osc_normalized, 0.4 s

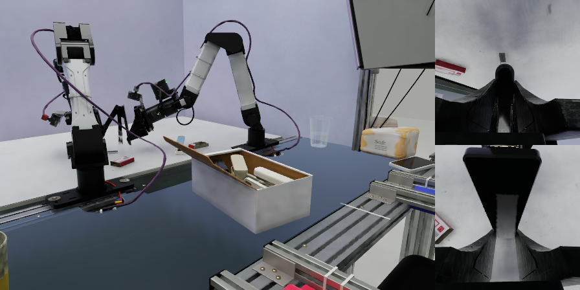R 299 36 59, 47 80 -38, 86 -51 0, 31. L 355 127 78, -10 -18 -98, 86 -51 0, 29. Camera -767 615 331, 70 -67 -25, -69 -72 0

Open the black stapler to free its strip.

[-0.011, -0.016, 0.033, 0.144, -0.084, 0.004, 1.00, -0.090, -0.150, -0.002, -0.221, 0.131, 0.011, 1.00]
